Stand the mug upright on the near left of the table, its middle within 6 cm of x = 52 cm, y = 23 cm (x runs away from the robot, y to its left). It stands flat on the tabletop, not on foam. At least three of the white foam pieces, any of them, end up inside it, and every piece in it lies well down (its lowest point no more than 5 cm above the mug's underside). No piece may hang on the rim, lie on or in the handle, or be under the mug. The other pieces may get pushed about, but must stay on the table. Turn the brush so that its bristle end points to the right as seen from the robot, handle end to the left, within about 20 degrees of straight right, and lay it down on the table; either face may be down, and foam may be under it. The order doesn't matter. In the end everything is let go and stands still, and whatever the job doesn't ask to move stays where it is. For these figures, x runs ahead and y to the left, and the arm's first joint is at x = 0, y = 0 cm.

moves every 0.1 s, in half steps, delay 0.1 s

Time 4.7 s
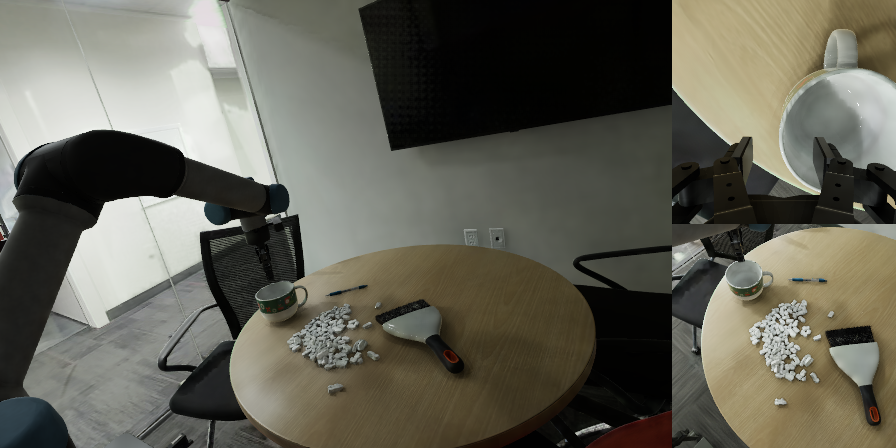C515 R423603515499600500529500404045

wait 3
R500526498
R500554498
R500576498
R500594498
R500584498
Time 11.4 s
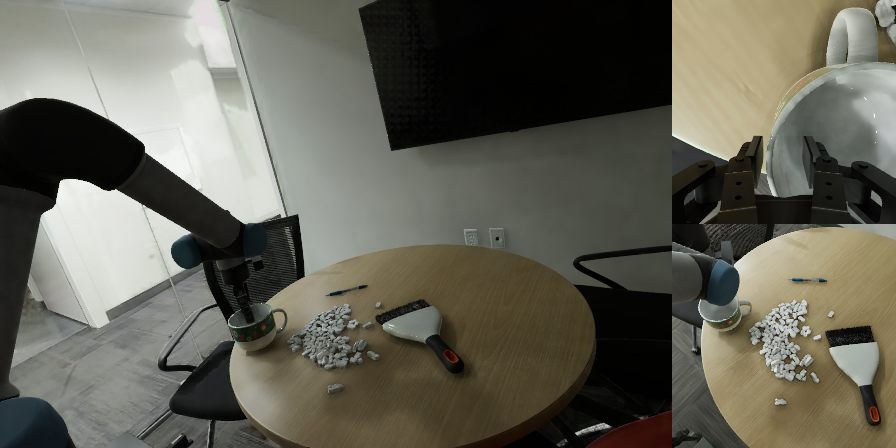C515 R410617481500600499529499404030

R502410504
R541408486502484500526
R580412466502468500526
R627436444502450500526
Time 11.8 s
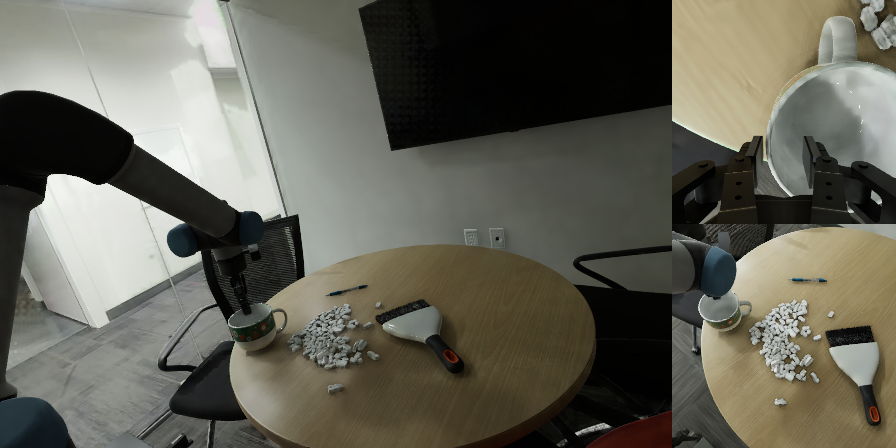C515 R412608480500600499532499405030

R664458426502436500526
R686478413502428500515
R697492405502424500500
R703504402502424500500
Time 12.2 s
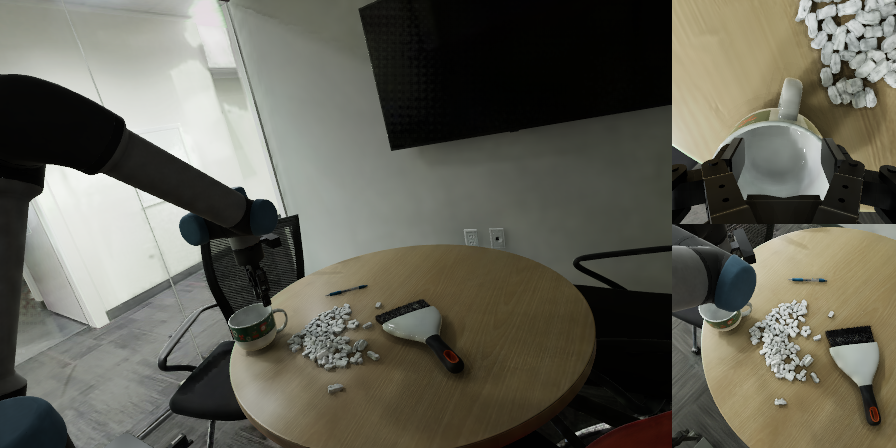C515 R432603471499600499556499417056

R705510400502424500500
R707514398502424500500
R707518398502424498500
R707520398502424498500
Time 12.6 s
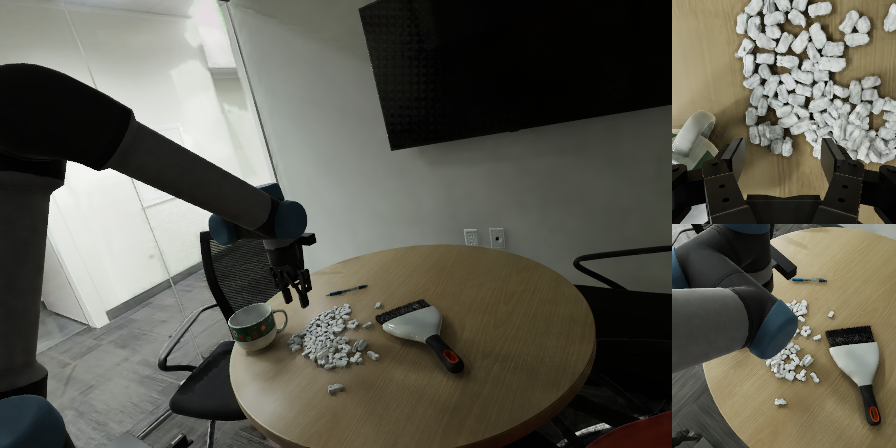C515 R453605461499600499577500436056

R707524398502424500500
R707526398502422500500
R707526398502422500500
R707524398502422500500
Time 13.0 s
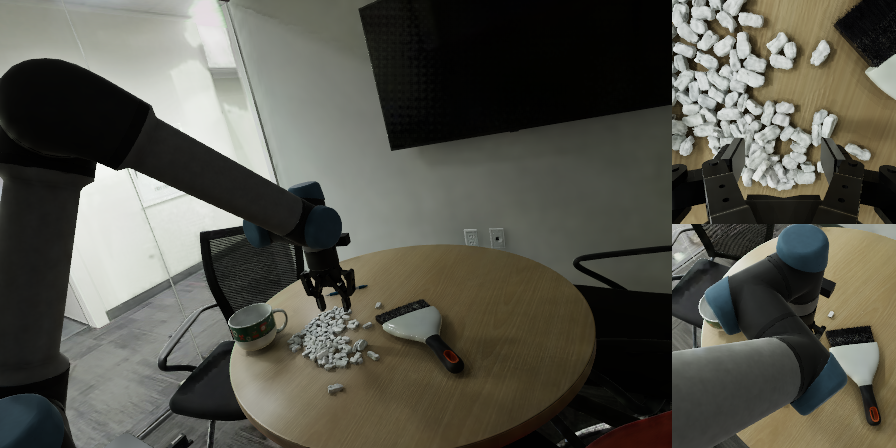C515 R481608447499600499595500468056

R709524398502422498500
R709524398500422498500
R707524400500424498500
R687522409500432498500
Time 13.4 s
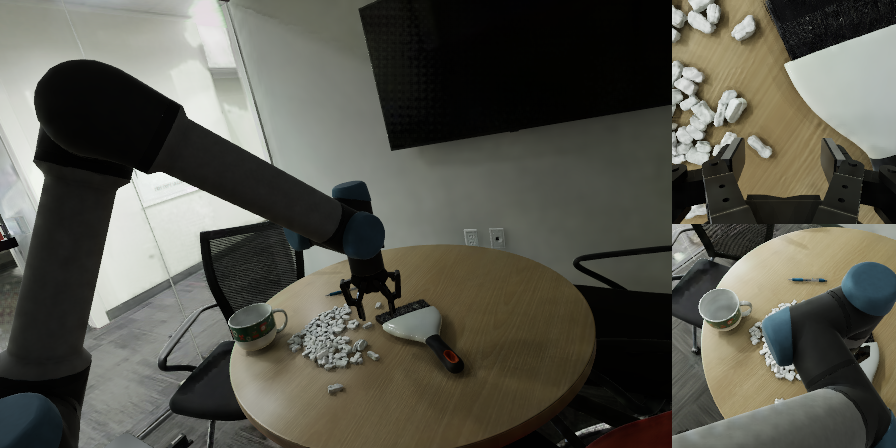C515 R505612435500600500600500500056

R664520420500440500500
R625514440500454500500
R592510456500466500500
R559504473500480500500
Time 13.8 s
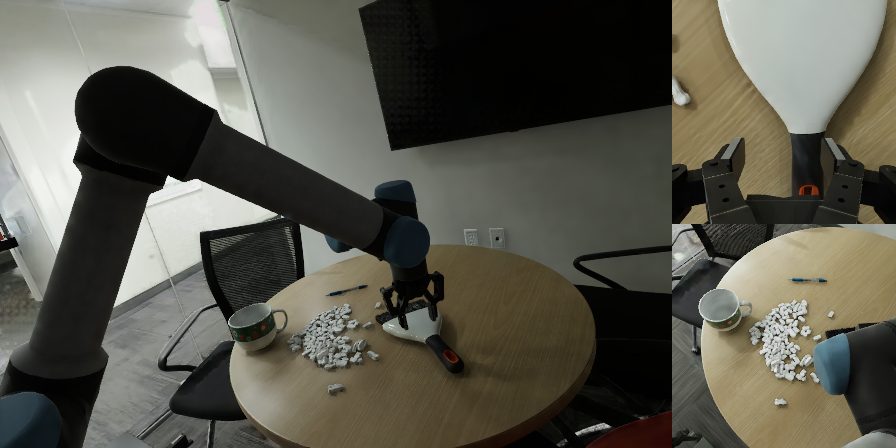C515 R522614427500600500598501522056

R537502484500488500500
R520500491
R512498495
R508498496
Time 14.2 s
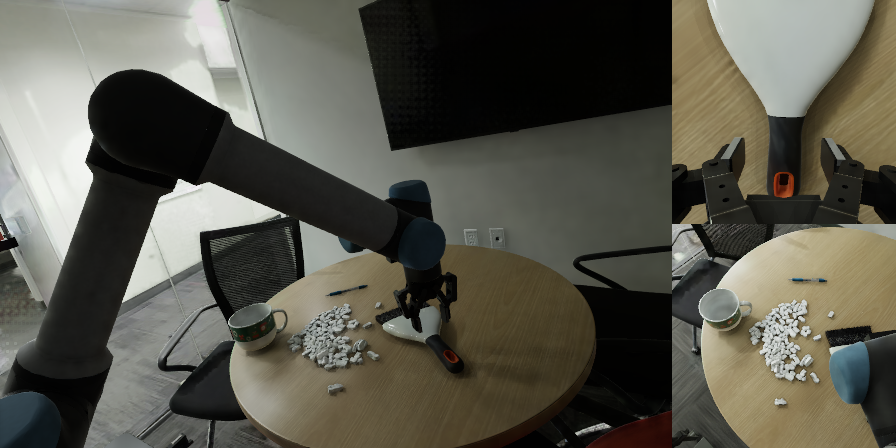C515 R527615424499600499596501528056

R508498498
R506498498
R504498500
hold
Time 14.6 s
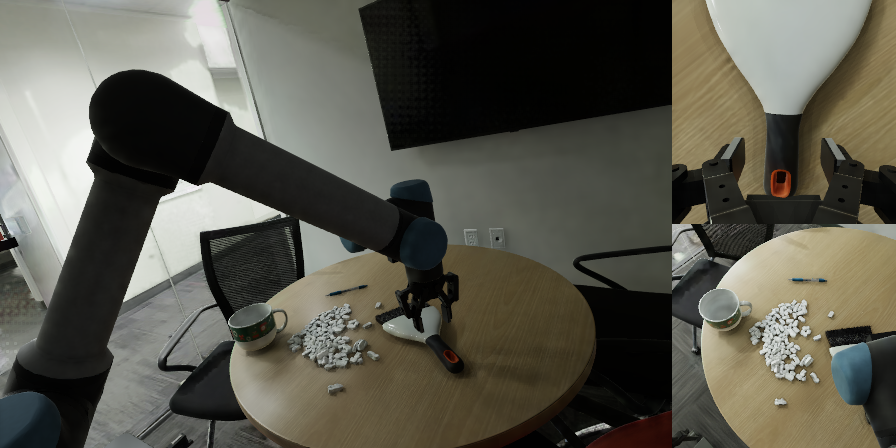C515 R528615424499600499596501529056

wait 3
R498522500500504500500
R498546498500506500500
R496568498500506500500
R496582498
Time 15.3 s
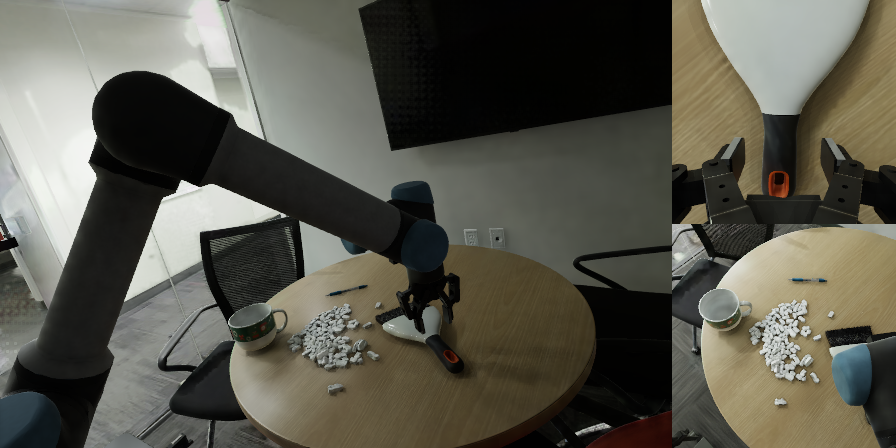C515 R528617424500600500596500527056

R496576498
R496566498
R496548498
R496532498
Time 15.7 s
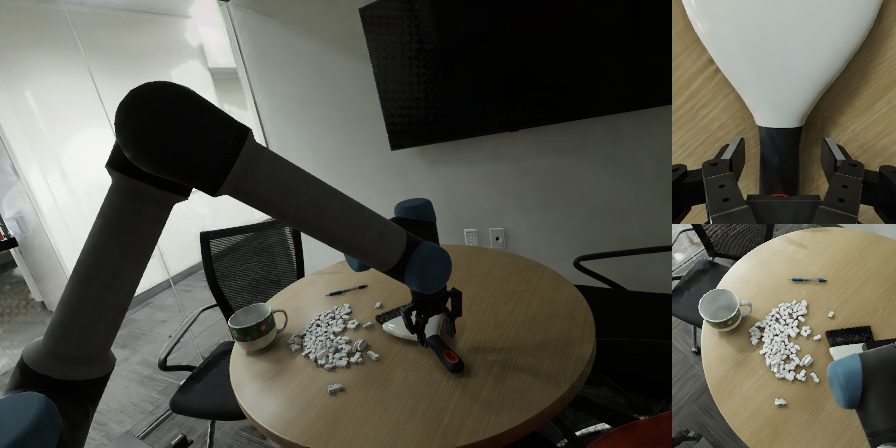C515 R528626424500600500596500526056

R496520498
R496512498
R496508498500500500460
R496504498500500500460
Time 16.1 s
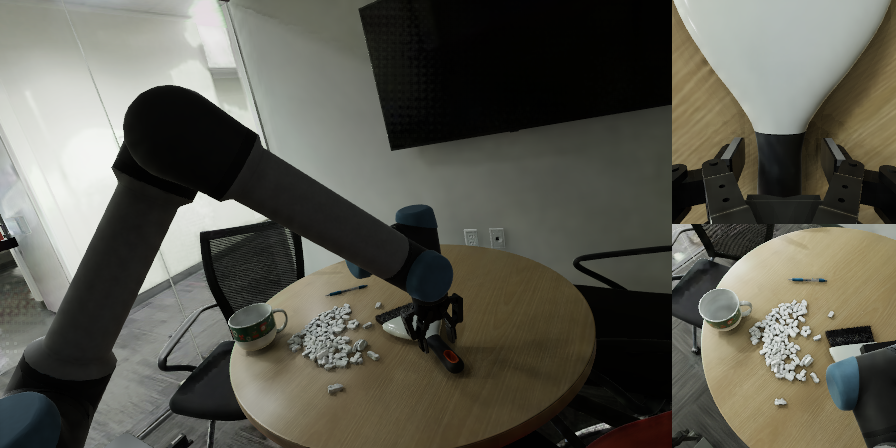C515 R528628424500600500596500526056

R496502498500500500460
hold
R500498500500500500460
R500494500500500500466
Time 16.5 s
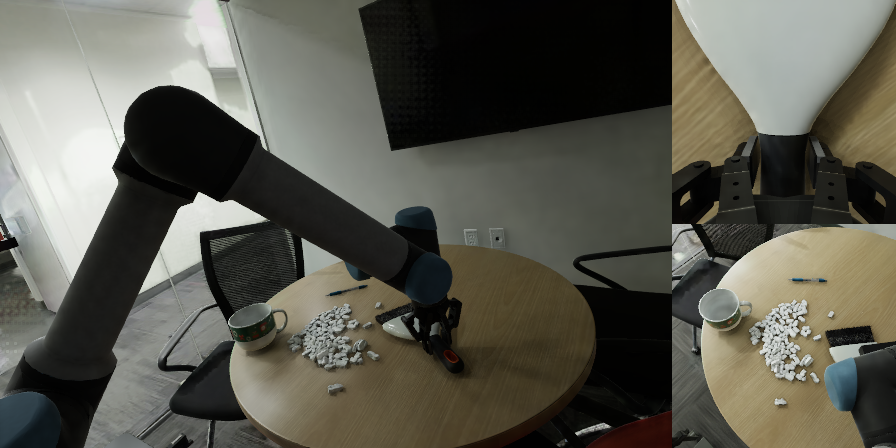C515 R527628424500600500596500526034

R500466500500500500466
R500436500500500500466
R500428500
R502426500
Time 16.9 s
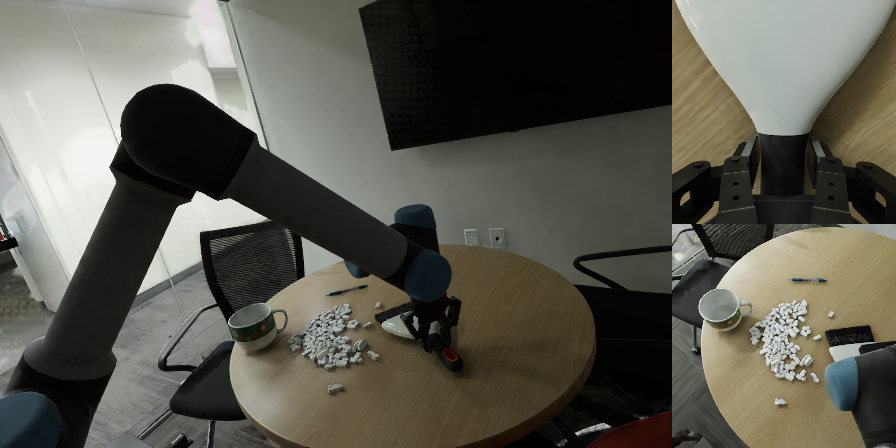C515 R527626424499600499597501526034

R504442502
R506458502
R508470502
R508478502
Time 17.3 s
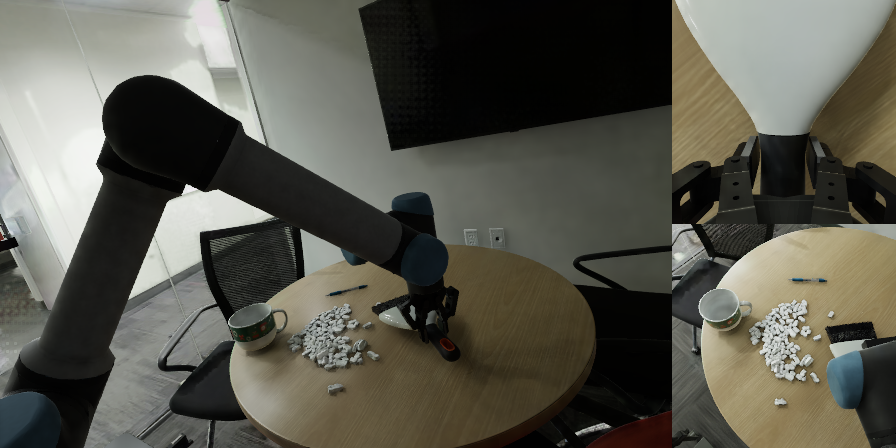C515 R526620423499600499597501526034

R508484502
R506490502
R504496502
hold
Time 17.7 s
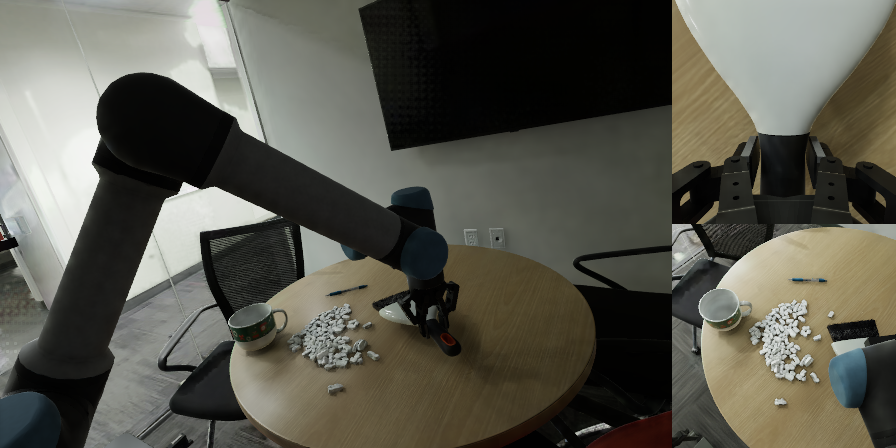C515 R527618424500600500597500526034

hold
R498504500
R498504500
R498504500
R498504500
R496504500
R496504500
R496504500
R496504500
R498504500
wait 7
R500498502500512500490
R498498502500526500490
R498498504500542500490
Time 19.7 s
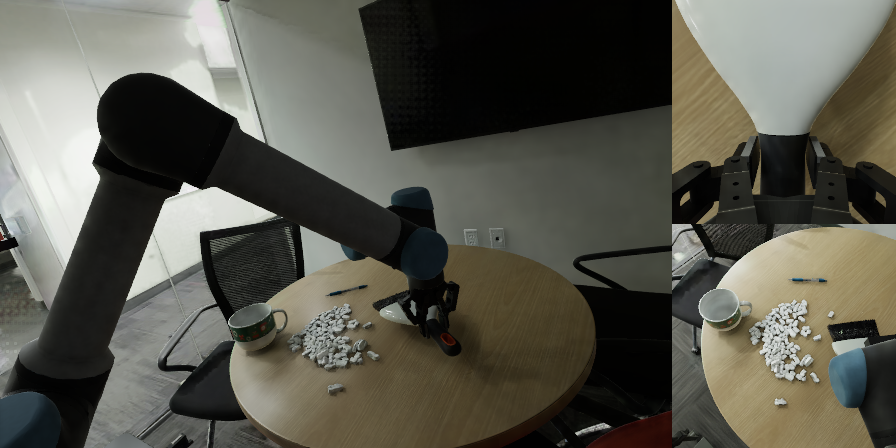C515 R527618424500600500597500525034

R496498506500556500490
R496498508500570500490
R494498508500580500490
R494498510500590500490
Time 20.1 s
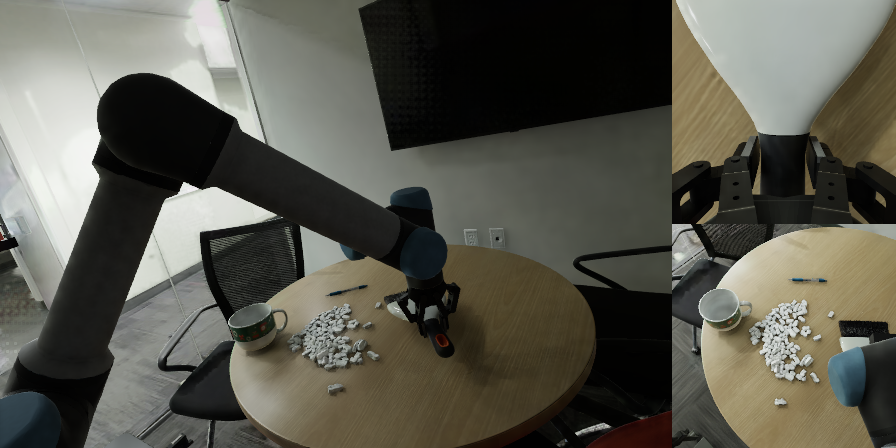C515 R527618424500600500600500500034

R494498510500598500490
R493498512500606500490
R493498512500612500490
R493498512500616498490
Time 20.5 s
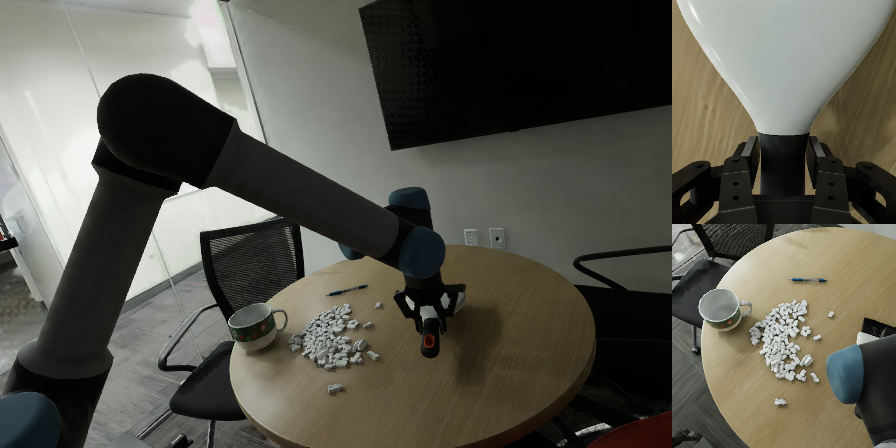C515 R526618426499600499591500459034

R493498514500618498490
R493498514500620498490
R491498514500622500490
R491498512500622500490
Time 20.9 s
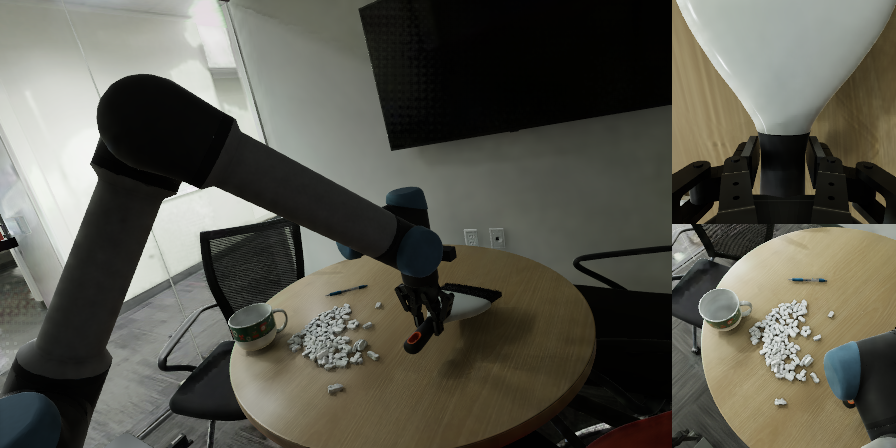C515 R525618427500600500566500425034

R491498512500620500490
R491498512500618500490
R493498512500614500490
R493498512500608500490
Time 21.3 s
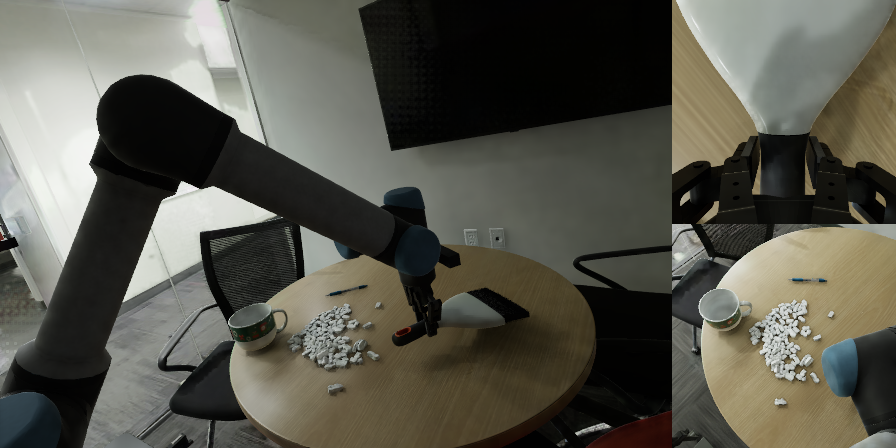C515 R524618428500600500521500402034

R493498512500604500490
R496502510500594498490
R496506510500588498490
R498518508500576498490
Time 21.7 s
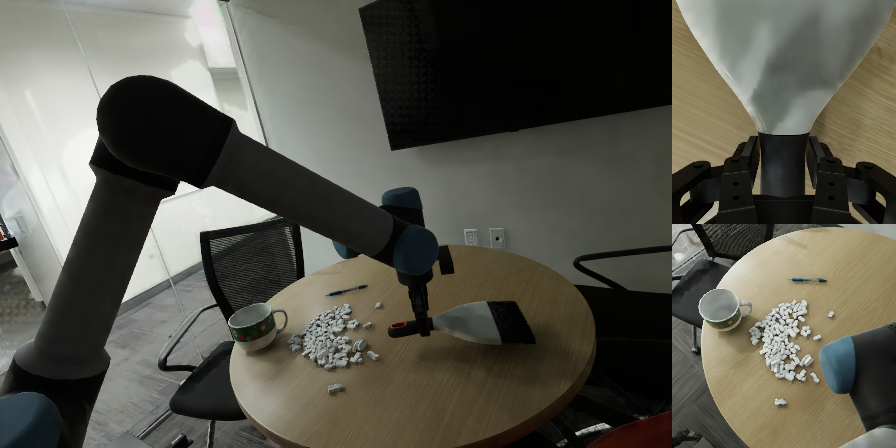C515 R523618430500600500473500404034

R496528508500568500490
R498540504500548500490
R498548502500530500490
R498546502500516500490
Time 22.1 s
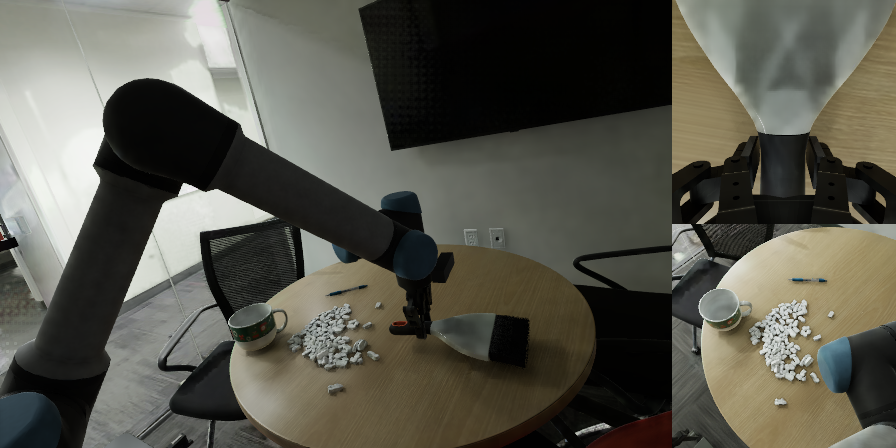C515 R523622430500600500450500414034

R498540500500508500490
R500530500
R500520500
R500512500500502500522
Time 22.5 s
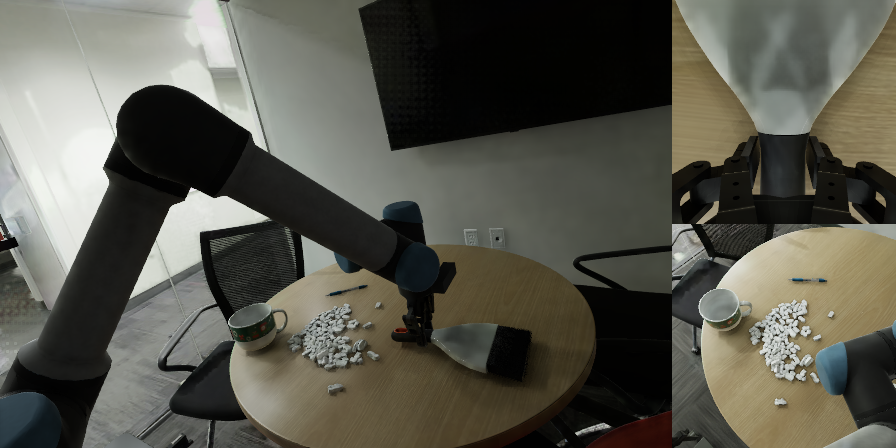C515 R522626430500600500447500415034

R500508500500502500522
R500504500500502500522
R500502500500500500522
R500502500500500500521
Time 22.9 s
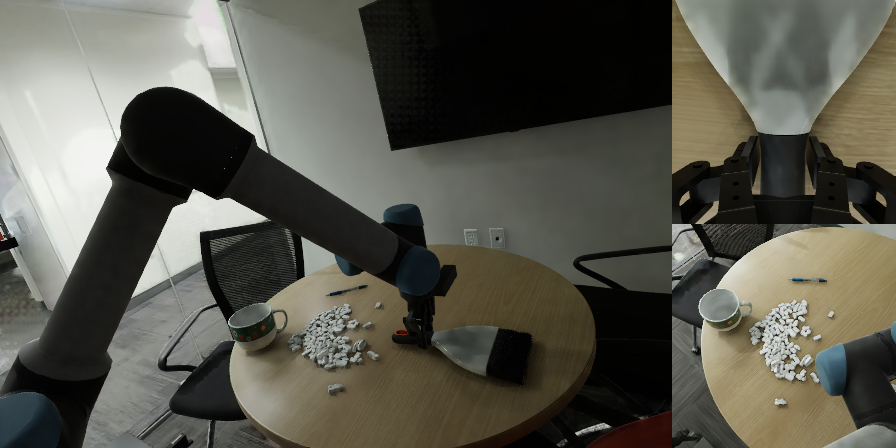C515 R523627430500600500447500415050

R500500500500500500506
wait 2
R498462500
R498426500
R459414486500486500474
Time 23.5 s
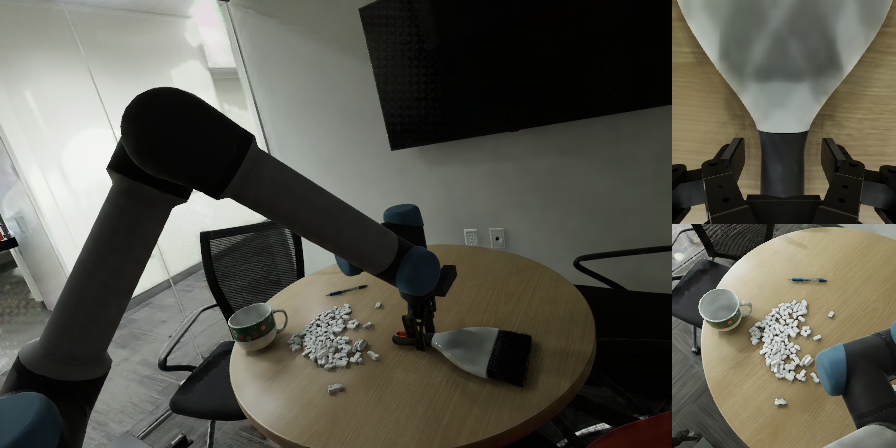C515 R522626430499600499447499415056

R421414472500470500474
R372438456502454498474
R337464442502444498490
R313486435502438498484
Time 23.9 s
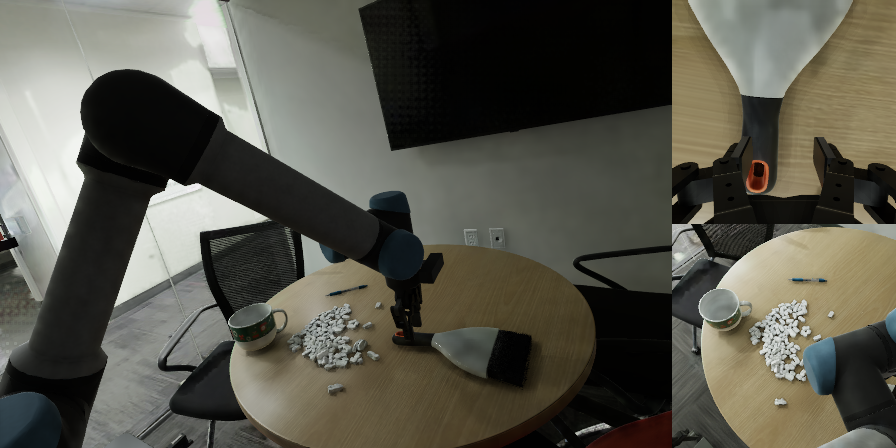C515 R512618427499600499458499409031

R299500430502434498500
R295506428500432500500
R295508428500432500500
R319508437500440500500
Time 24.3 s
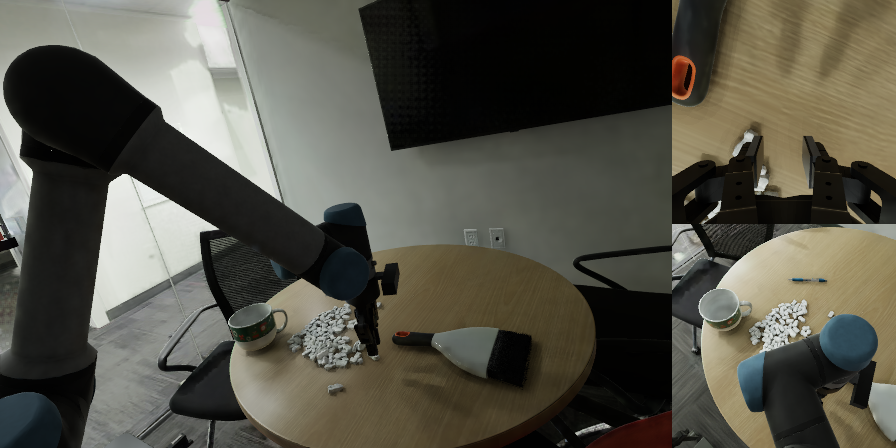C515 R487618418499600500484500401030

R342506444500448498500
R384504458500460498500
R417502470500472498500
R449500482502482498500
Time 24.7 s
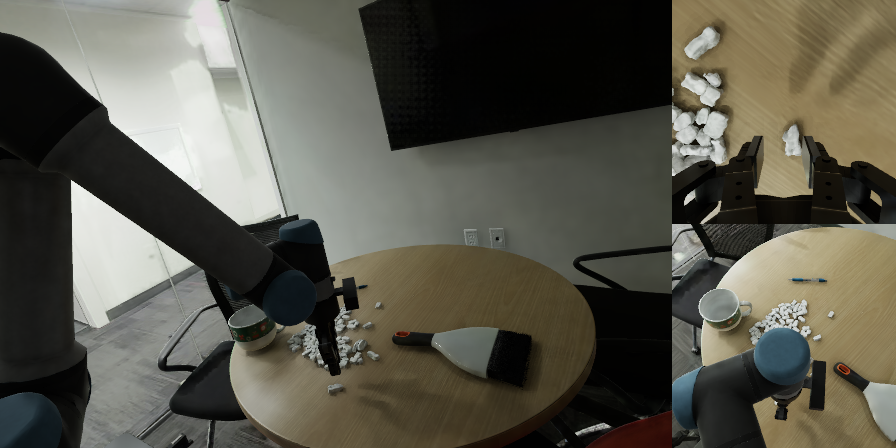C515 R469620412499600499505499400030

R472498491502490498500
R486496495502494498500
R496496498
R500494500
